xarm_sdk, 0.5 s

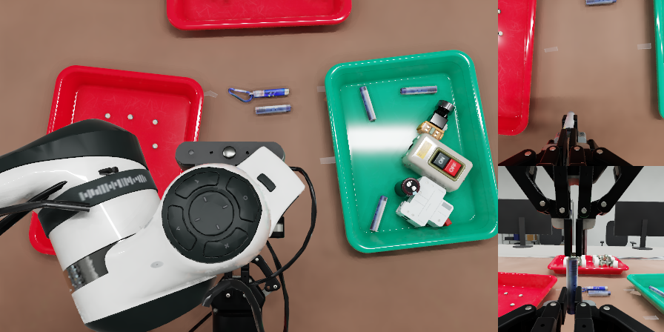R 308 15 109, 100 -1 -1, -1 -100 1, 12. L 315 13 169, -1 0 -100, -2 -100 0, 8. Camera 307 -18 865, 14 2 -99, -2 -100 -2
right.set_servo_cartesian([308.0, 15.1, 109.3, 157.2, -89.3, 22.4])
right.set_gripper_position(118)
left.set_servo_cartesian([315.0, 13.3, 169.0, 179.9, 0.5, -0.9])
left.set_gripper_position(75)

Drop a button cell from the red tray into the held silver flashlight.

right.set_servo_cartesian([308.1, 15.2, 109.5, 159.4, -89.3, 20.1])
right.set_gripper_position(3)
left.set_servo_cartesian([313.7, 16.7, 171.0, 180.0, 0.2, -0.9])
left.set_gripper_position(1)
